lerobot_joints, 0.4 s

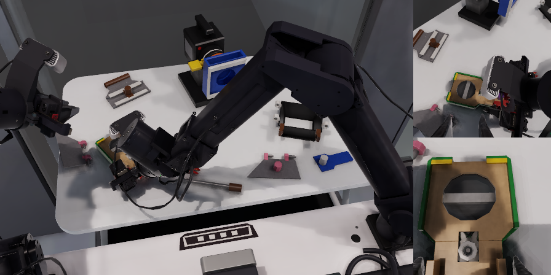R joints 67 125 68 9 26 26, 268 125 13, 61 36 -71, 50 -87 -1, 65. L joints 7 45 43 -45 37 36, 240 218 221, 55 -56 -62, -71 -70 1, 24. Camera -271 78 698, 64 -12 -76, -19 -98 0
{"right_j1.pos": 67.1, "right_j2.pos": 125.4, "right_j3.pos": 67.7, "right_j4.pos": 9.2, "right_j5.pos": 25.6, "right_j6.pos": 25.9, "right_grip.pos": 74, "left_j1.pos": 6.9, "left_j2.pos": 45.2, "left_j3.pos": 43.3, "left_j4.pos": -44.6, "left_j5.pos": 36.7, "left_j6.pos": 36.3, "left_grip.pos": 27}

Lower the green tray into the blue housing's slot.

{"right_j1.pos": 66.7, "right_j2.pos": 125.8, "right_j3.pos": 67.9, "right_j4.pos": 9.7, "right_j5.pos": 24.9, "right_j6.pos": 24.7, "right_grip.pos": 45, "left_j1.pos": 6.9, "left_j2.pos": 45.2, "left_j3.pos": 43.3, "left_j4.pos": -44.6, "left_j5.pos": 36.7, "left_j6.pos": 36.3, "left_grip.pos": 27}
